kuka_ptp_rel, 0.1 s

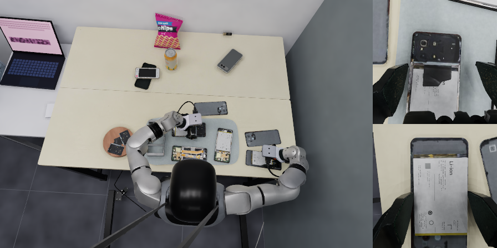R joints -29 -80 56 49 36 -42 75, 200 -321 23, 0 48 -88, 100 -6 -3, 63. L joints -72 37 -67 16 -39 38 -43, 312 -1 38, 6 -58 -81, -99 -16 4, 81. Camera -22 26 1009, 34 1 -94, 7 -100 1

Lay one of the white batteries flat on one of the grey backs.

R: PTP_REL {A1 0.09, A2 0.03, A3 0.02, A4 -0.08, A5 -0.11, A6 -0.01, A7 -0.14}
R: GRIP(50.6)
L: PTP_REL {A1 -0.43, A2 -1.16, A3 -0.34, A4 1.51, A5 0.50, A6 -0.84, A7 -0.67}
L: GRIP(81.8)
